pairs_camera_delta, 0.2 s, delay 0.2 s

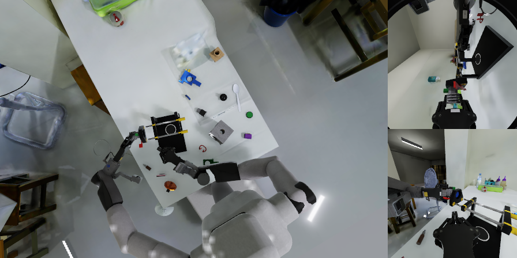R -168 96 1197, -84 -55 3, 55 -84 4, 0. L -290 34 1174, 55 -84 5, 1 6 100, 40. Camera 1318, -1 -5 -100

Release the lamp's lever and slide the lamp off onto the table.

L: position x=-3 y=+0 z=-2 rotation rx=+0.0 ry=-7.3 rz=+2.0 grip=-40
